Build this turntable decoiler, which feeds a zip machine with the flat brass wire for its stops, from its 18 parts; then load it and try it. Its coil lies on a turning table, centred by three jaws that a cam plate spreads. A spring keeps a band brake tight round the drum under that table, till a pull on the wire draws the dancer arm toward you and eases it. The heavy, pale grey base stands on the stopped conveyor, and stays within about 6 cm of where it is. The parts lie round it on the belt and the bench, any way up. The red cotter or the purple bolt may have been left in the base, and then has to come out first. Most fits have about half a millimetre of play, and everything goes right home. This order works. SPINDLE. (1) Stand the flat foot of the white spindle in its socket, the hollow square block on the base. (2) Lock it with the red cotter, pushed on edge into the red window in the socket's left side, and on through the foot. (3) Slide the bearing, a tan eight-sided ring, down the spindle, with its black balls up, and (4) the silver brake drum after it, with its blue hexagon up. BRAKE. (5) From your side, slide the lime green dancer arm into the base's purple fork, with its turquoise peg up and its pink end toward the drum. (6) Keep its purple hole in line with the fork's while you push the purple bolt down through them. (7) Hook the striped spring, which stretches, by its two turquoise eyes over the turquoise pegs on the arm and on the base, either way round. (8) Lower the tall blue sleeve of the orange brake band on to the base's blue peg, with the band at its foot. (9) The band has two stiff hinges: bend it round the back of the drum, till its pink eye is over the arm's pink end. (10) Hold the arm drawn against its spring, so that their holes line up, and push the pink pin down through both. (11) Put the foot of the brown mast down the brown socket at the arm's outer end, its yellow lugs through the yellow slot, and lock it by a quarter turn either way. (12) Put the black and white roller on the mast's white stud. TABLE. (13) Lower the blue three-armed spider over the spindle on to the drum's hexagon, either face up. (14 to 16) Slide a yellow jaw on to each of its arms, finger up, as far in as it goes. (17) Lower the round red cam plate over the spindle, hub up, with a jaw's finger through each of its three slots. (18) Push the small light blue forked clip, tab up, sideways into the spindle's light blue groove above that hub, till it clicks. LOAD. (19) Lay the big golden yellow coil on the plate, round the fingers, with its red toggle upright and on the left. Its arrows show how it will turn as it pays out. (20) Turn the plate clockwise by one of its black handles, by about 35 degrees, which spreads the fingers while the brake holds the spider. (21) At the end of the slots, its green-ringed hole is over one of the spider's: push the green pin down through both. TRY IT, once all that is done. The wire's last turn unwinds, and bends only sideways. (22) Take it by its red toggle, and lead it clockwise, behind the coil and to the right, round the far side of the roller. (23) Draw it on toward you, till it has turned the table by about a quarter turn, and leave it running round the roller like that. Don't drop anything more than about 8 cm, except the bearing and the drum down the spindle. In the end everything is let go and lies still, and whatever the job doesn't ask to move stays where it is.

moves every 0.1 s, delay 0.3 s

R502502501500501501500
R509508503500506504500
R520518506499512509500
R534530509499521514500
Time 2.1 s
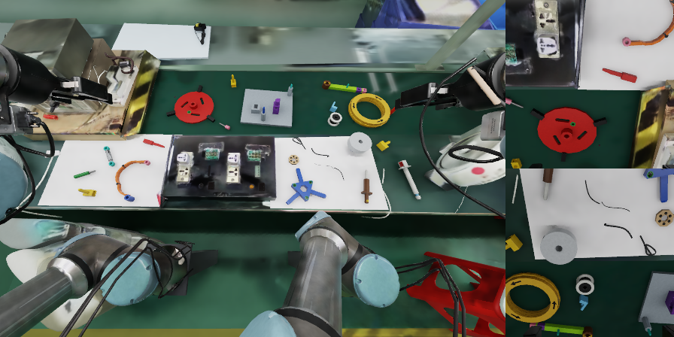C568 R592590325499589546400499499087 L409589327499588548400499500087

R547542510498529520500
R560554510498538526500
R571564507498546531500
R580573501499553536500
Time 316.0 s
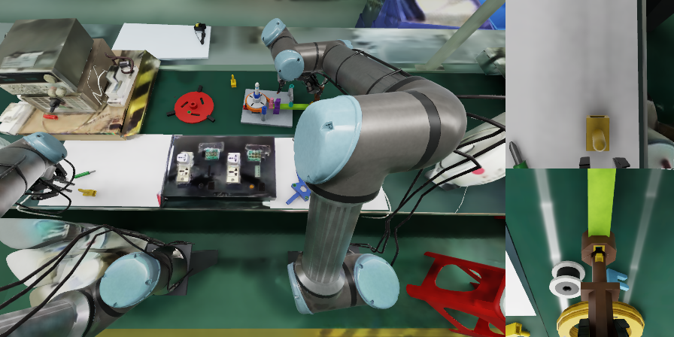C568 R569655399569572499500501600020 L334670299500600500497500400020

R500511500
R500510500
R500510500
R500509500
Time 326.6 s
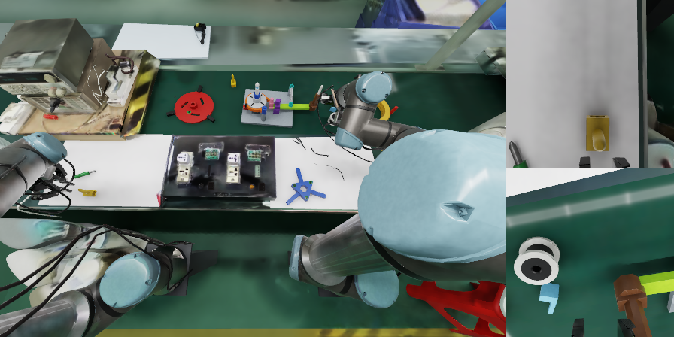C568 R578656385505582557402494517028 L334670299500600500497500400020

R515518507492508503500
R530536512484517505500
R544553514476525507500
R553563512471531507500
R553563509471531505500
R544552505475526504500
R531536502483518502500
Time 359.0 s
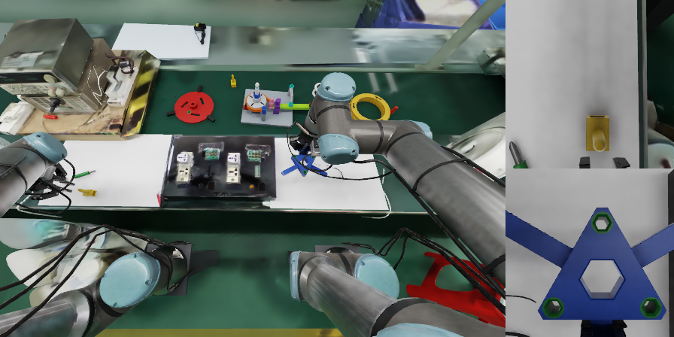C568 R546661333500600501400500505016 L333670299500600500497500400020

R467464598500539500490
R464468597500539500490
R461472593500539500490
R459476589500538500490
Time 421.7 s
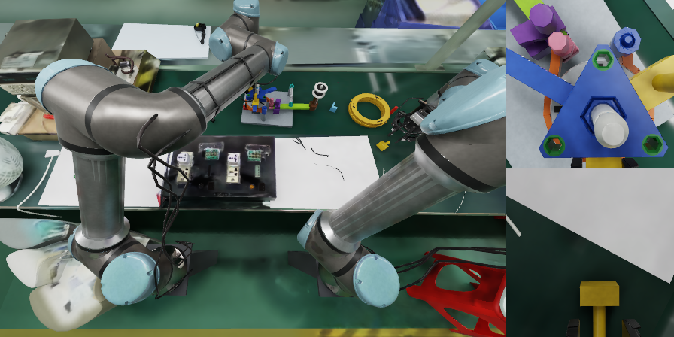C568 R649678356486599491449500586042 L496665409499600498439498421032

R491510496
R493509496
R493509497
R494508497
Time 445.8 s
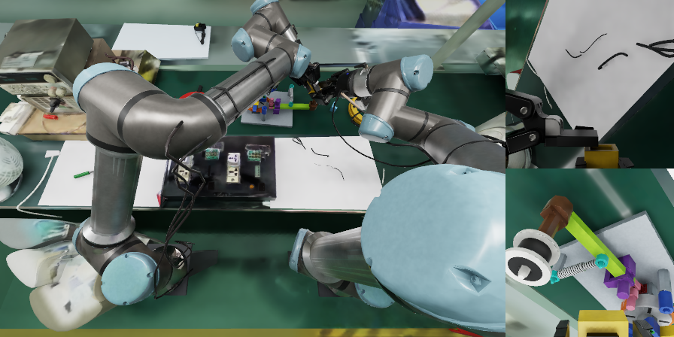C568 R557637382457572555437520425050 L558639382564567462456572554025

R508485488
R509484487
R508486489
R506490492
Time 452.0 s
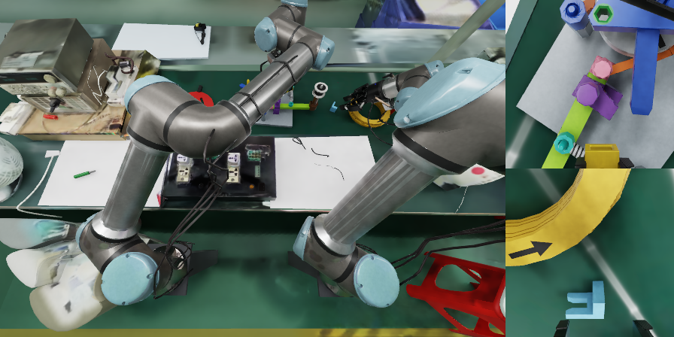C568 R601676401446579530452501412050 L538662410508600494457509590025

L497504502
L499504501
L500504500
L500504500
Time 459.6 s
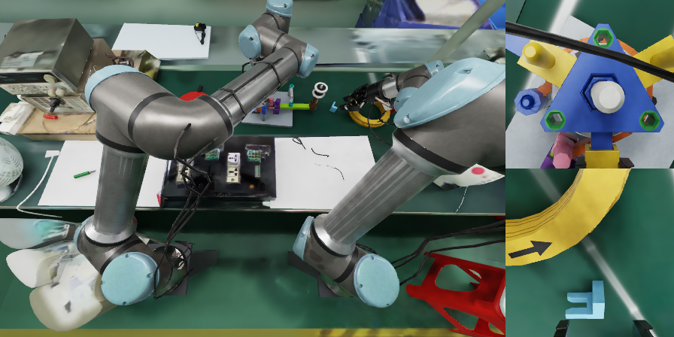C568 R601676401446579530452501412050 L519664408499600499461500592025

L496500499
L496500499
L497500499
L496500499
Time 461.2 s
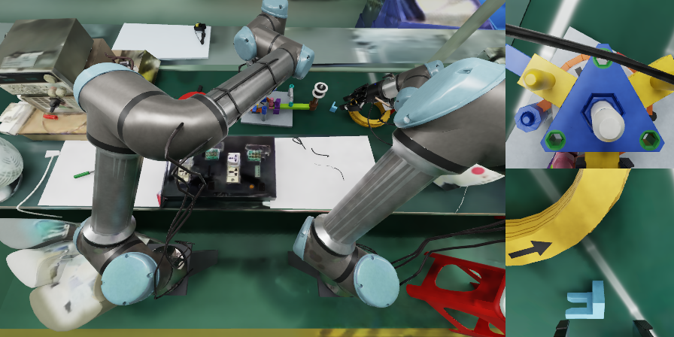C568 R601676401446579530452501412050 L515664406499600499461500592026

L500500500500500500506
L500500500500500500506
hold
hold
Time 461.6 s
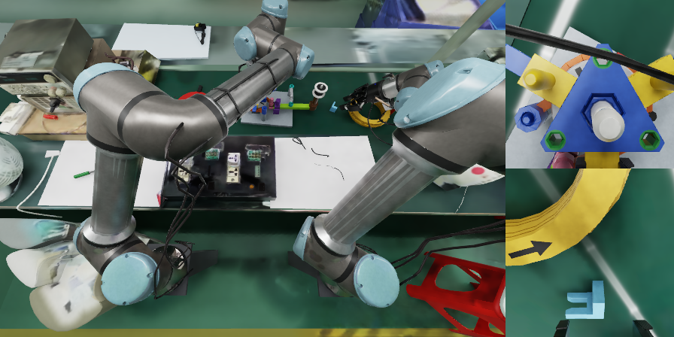C568 R601676401446579530452501412050 L515664406499600499461500592031

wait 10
L500494501
L500488501
L500482501
L500480501
L500478500
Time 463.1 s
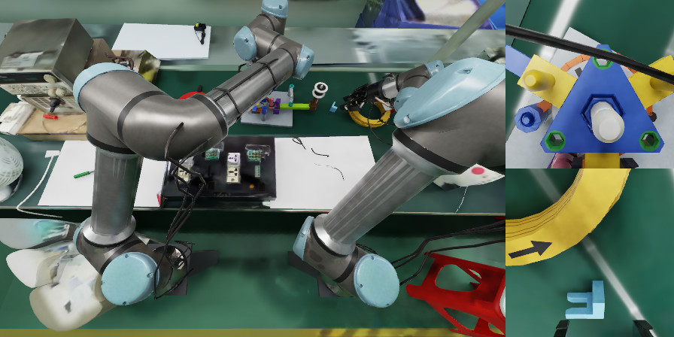C568 R601676401446579530452501412050 L515663406499600499461500592031

L500477500
L500476500
L500475501
L500476501
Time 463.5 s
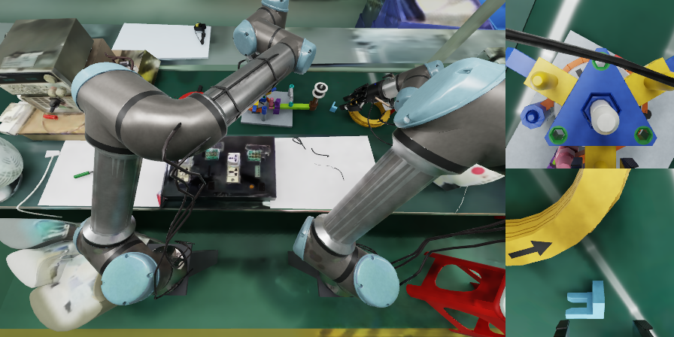C568 R601676401446579530452501412050 L515659406499600499461500592031

L500476501
L500476501
L500477500
L500483500
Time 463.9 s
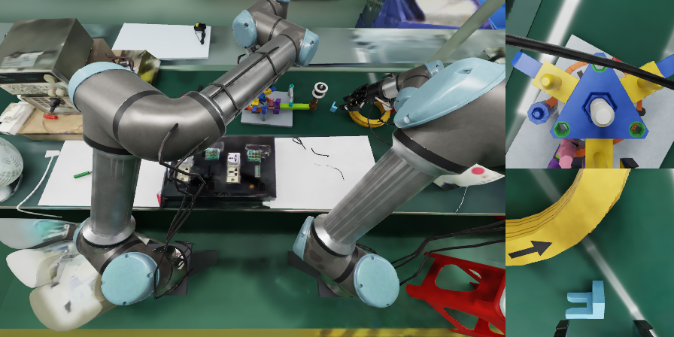C568 R601676401446579530452501412050 L515654406499600499461500592031

L500488500
L500493500
L500496501
L500498501
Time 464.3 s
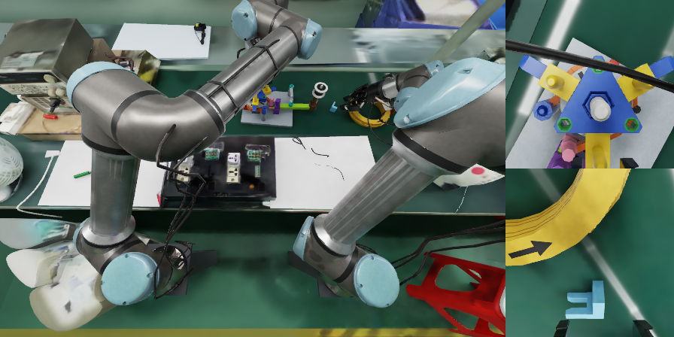C568 R601676401446579530452501412050 L515649406499600499461500592031

hold
hold
hold
hold
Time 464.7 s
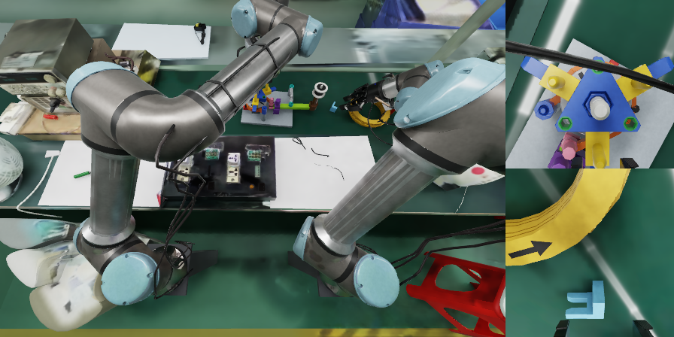C568 R601676401446579530452501412050 L515647406499600499461500592031

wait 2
L485495505500494500500
L452480515500480500500
L419466523500467500500
L410460524500464500500
L428467518500471499500
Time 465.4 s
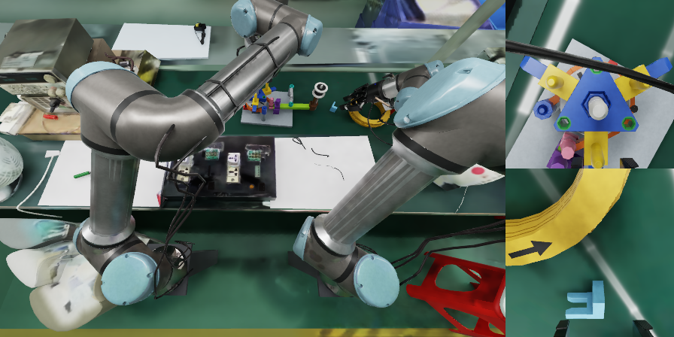C568 R601676401446579530452501412050 L514647407499600499460500592031

L452478511500480499500
L474487505500489499500
L487493502500494500500
L494496501
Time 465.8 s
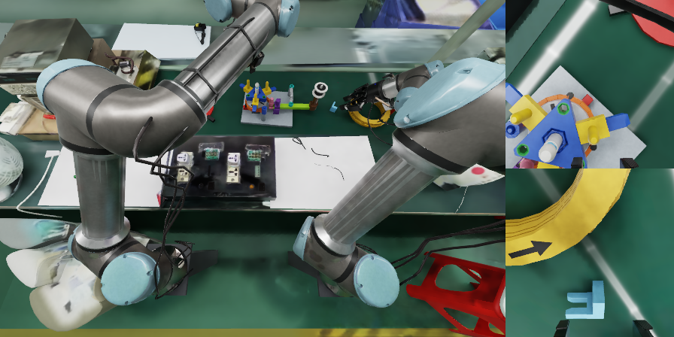C568 R601676401446579530452501412050 L496639412499600499438500578031

L498497500
L499498500
hold
hold
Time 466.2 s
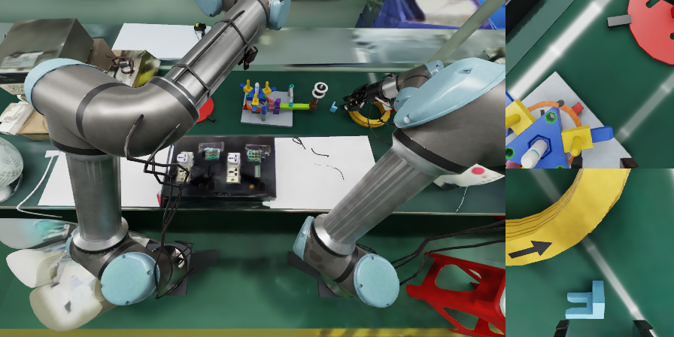C568 R601676401446579530452501412050 L491637413499600499432500574031

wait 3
L489509504
L456533512500497500500
L411564518500493500500
L416560516500493500500
L382582512500490500500
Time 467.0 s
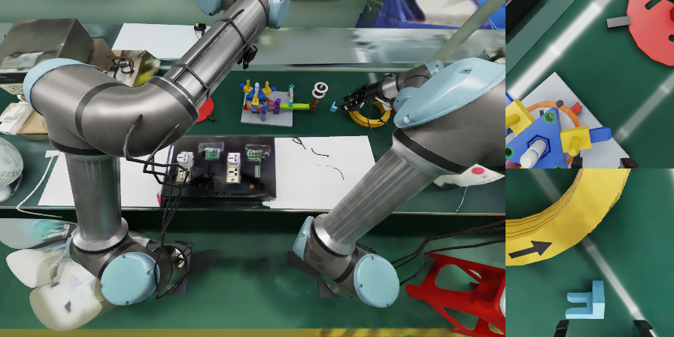C568 R601676401446579530452501412050 L490637413499600499432500573031

L408563507500492500500
L384578498500490500500
L411559495500493500500
L400565487500492500500
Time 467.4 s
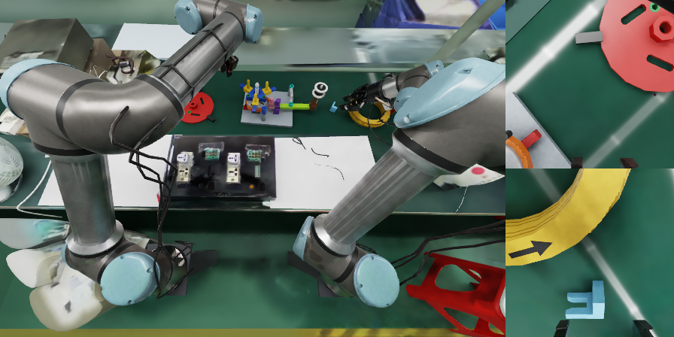C568 R601676401446579530452501412050 L470652417499600499428500569031

L413556484500493500500
L435542486500495500500
L457527490500496500500
L476515493
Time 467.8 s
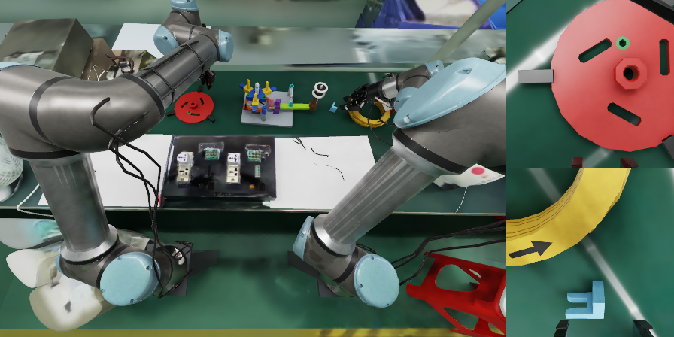C568 R601676401446579530452501412050 L446668417499600499423500564031

L488508496
L494504498
L497503499
L498502499
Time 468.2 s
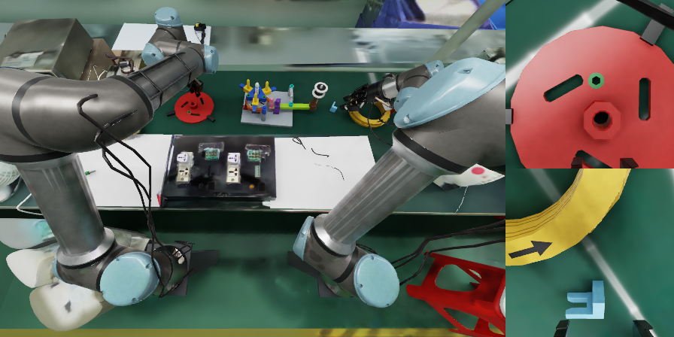C568 R601676401446579530452501412050 L433676414499600499421500562031

hold
hold
hold
hold
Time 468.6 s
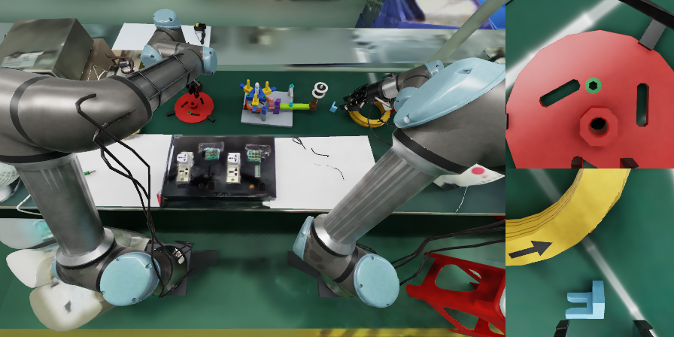C568 R601676401446579530452501412050 L432676414499600499421500561031

hold
L499503497500500500518
L496507494500500500518
L494510492500500500518
L493512491500500500518
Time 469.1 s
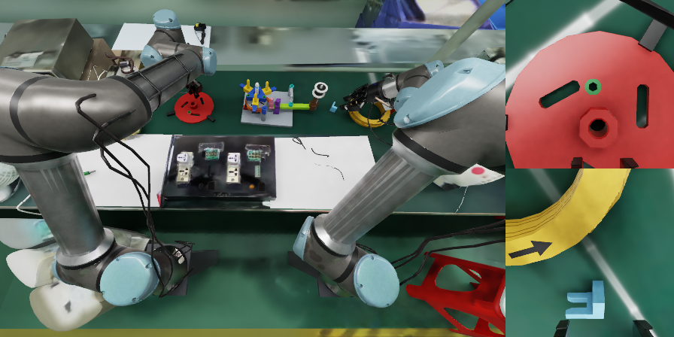C568 R601676401446579530452501412050 L432677413499600499421500561031

L492513491500500500511
L493513492
L494513493
L495512494
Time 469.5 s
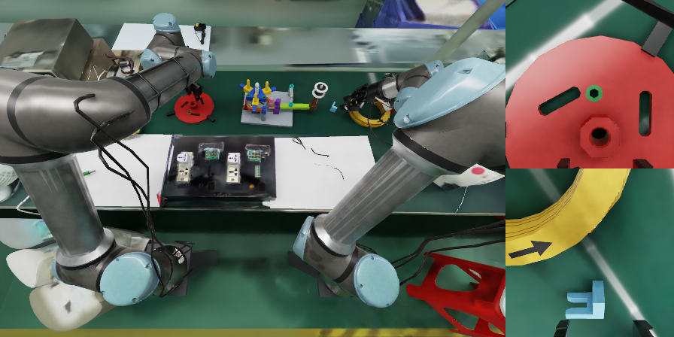C568 R601676401446579530452501412050 L431679412499600499421500561050

L496511495
L496510495
L497509496
L497509496
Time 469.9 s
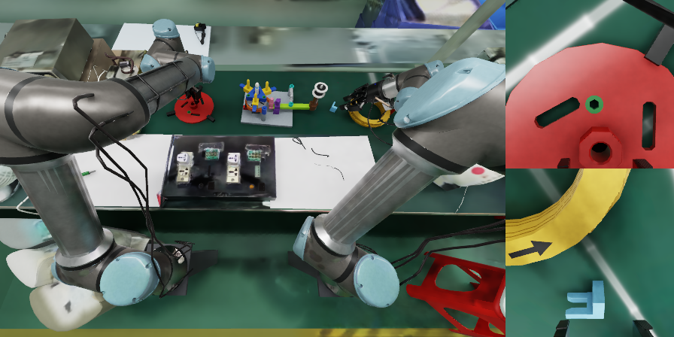C568 R601676401446579530452501412050 L429682410499600499421500561050

L497508497
L497507497
L498507498
L499507499
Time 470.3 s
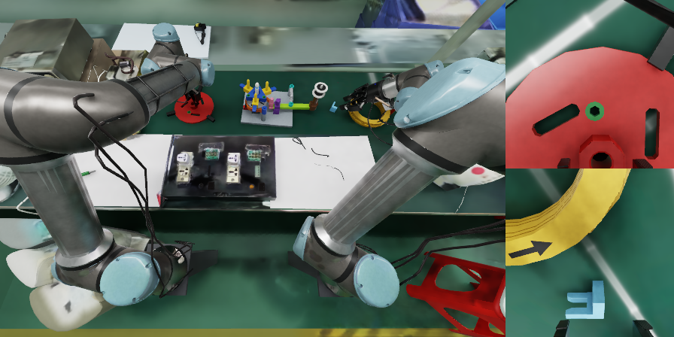C568 R601676401446579530452501412050 L429684409499600499421500561050

L499507499
L499507499
L499507499
L499507499
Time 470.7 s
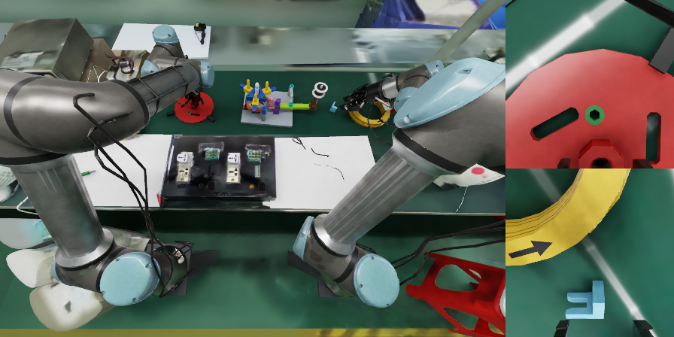C568 R601676401446579530452501412050 L428685408499600500421500561050

L500507499
L500507500
L500507500
L500507500
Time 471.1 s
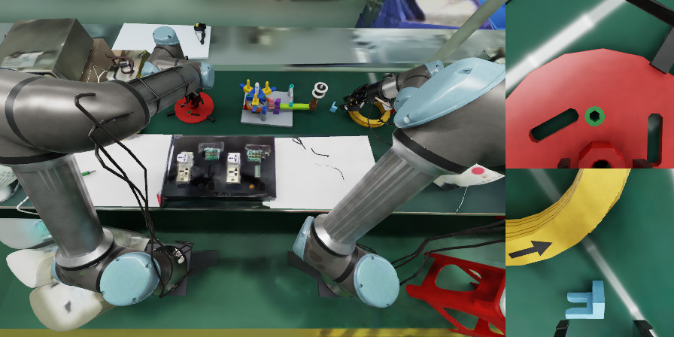C568 R601676401446579530452501412050 L428686408499600500421500561050

L500507499
L500507499
L500507499
L500507499
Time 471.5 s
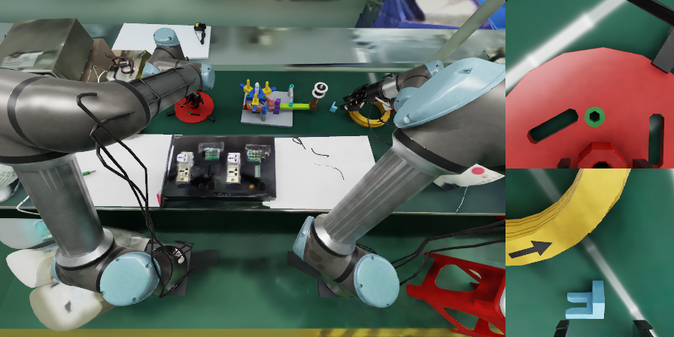C568 R601676401446579530452501412050 L428687408499600500421500561050

L500506499500501500460
L499505499500501500460
L499504500500501500460
L500503500
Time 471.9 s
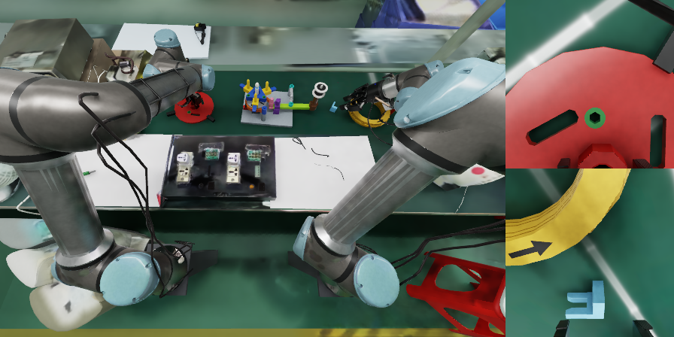C568 R601676401446579530452501412050 L428688408499600500421500561050

L500503500500500500460
L500503500500500500463
L500502499500500500463
L500502499499500500463
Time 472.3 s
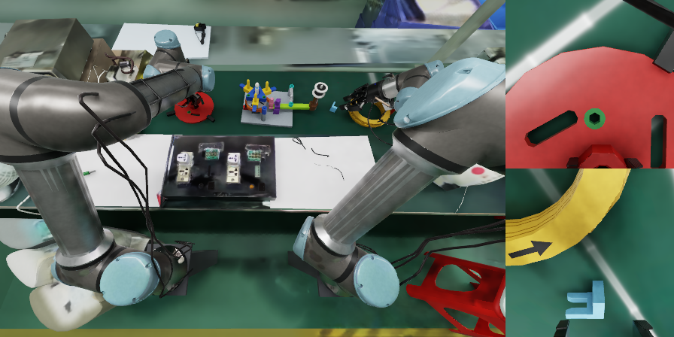C568 R601676401446579530452501412050 L428688408500600500421500561037

L499502499
L499502499
L499502499
L499502499
L499502499
L500502499
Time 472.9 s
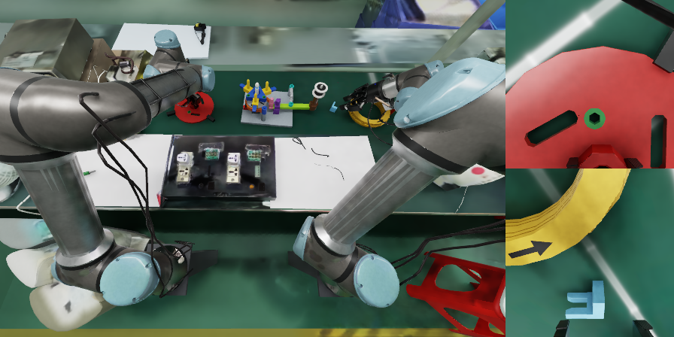C568 R601676401446579530452501412050 L428688409500600500421500561037

L500502499
L500502499
L500502499
L499502499
L499502499
L499502499
L500502499
L500502499
L500502499
L500502499
L500502499
L499496499
L499490499
L500485499
L500480499
L500474501
L500478501
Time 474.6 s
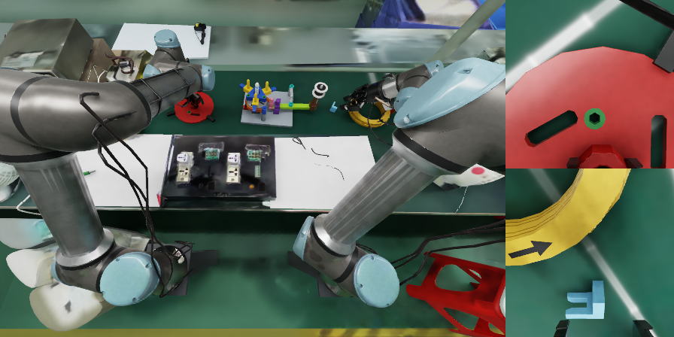C568 R601676401446579530452501412050 L428688408500600499421500562037

L500483501
L500488501
L500492502
L500494502
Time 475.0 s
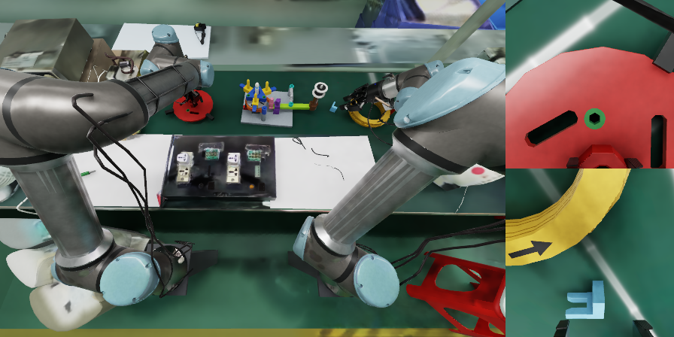C568 R601676401446579530452501412050 L428684408499600499421500561037

L500497501
hold
hold
hold
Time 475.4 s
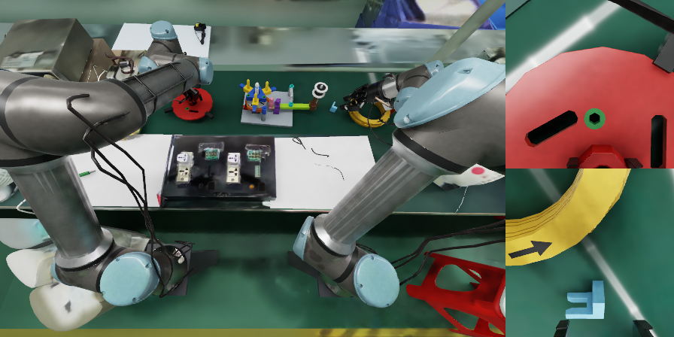C568 R601676401446579530452501412050 L428682408500600499421500561037

L500502500
L500502500
L500502500
L500502499
L500502499
L500502499
L500502499
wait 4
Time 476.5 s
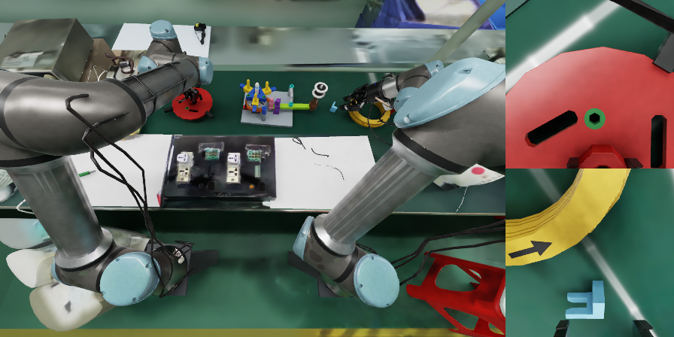C568 R601676401446579530452501412050 L428681408500600499421500561037

L514487502
L548455503
L590412499501502500490
L584415500
L607387488
L581413488
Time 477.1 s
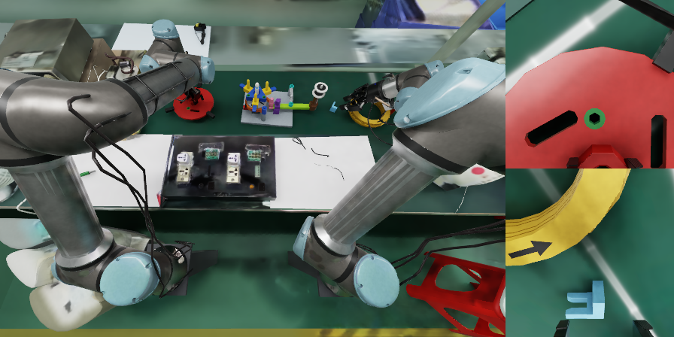C568 R601676401446579530452501412050 L432679408499600498421500561037

L589401477500502500490
L565425481
L557432479
L538453485
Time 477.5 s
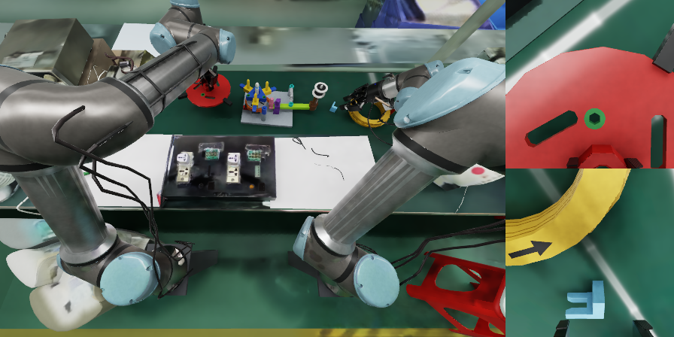C568 R601676401446579530452501412050 L455656407499600499422500563037

L524468490
L513480494
L507488497
L504492499
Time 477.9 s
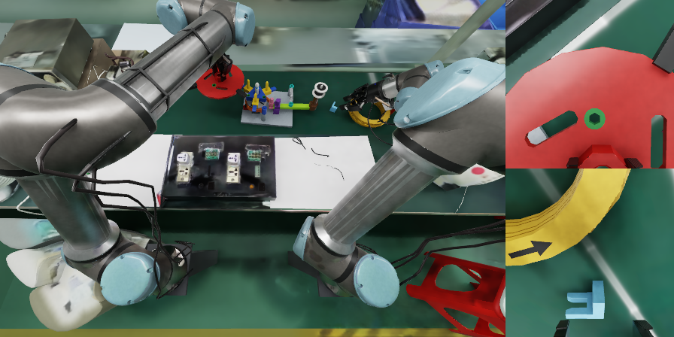C568 R601676401446579530452501412050 L469641403499600499423500563037

L502494499
L501495500
L500497500
hold
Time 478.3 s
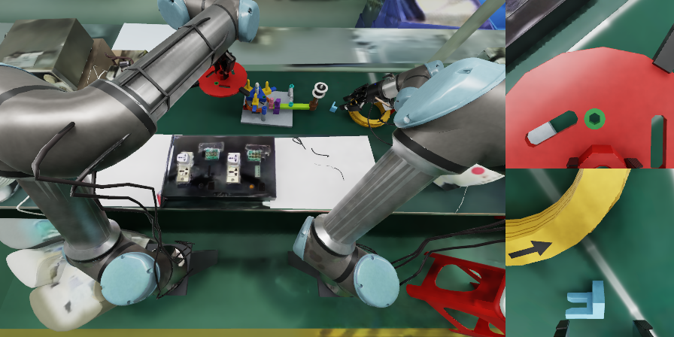C568 R601676401446579530452501412050 L471638402499600499423500564037

hold
hold
hold
hold
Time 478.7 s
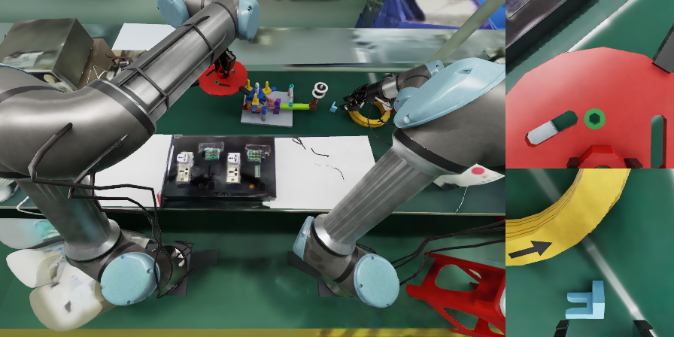C568 R601676401446579530452501412050 L472637402499600499423500564037

L534505503500502500490
L599512504500504500490
L633517501500506500490
L618516499500505500490
L585513497500504500490
L549509496
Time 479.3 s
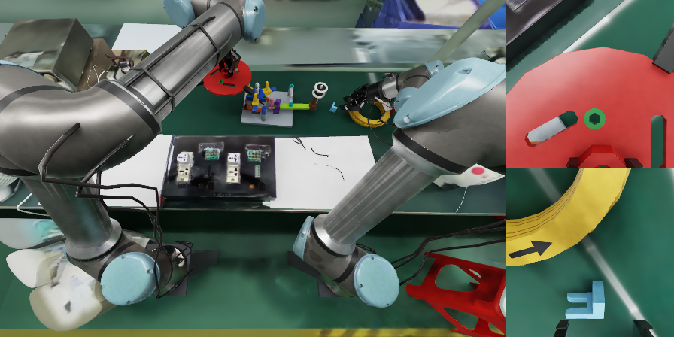C568 R601676401446579530452501412050 L480637403500600500424500565037

L525506497
L512504498
L506503499
L502502500
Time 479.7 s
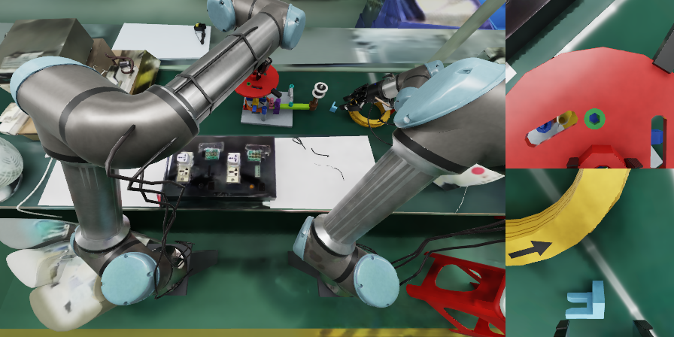C568 R601676401446579530452501412050 L503640402500600500426500567037

hold
hold
hold
hold
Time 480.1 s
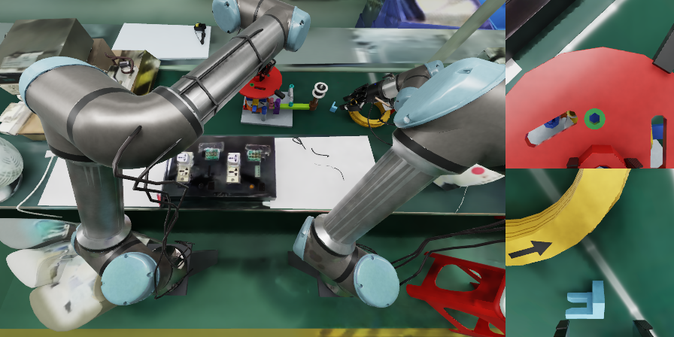C568 R601676401446579530452501412050 L505641402500600500427500568037

hold
hold
hold
hold
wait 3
